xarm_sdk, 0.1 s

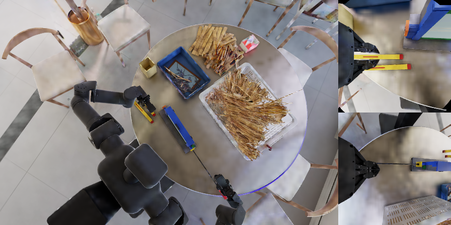R 331 -346 115, 9 37 -93, 99 -8 7, 0. L 266 369 59, 0 1 -100, -100 1 0, 24. Camera 182 -24 1450, 13 16 -98, 78 -62 0
right.set_servo_cartesian([331.3, -346.0, 115.2, 175.8, -21.9, 86.8])
right.set_gripper_position(0)
left.set_servo_cartesian([266.0, 369.1, 59.1, 179.9, 0.4, -90.3])
left.set_gripper_position(186)

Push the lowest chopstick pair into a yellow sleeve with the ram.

right.set_servo_cartesian([311.5, -397.8, 112.6, 177.7, -16.7, 85.3])
left.set_servo_cartesian([266.0, 369.0, 59.2, 179.9, 0.3, -90.3])
left.set_gripper_position(192)
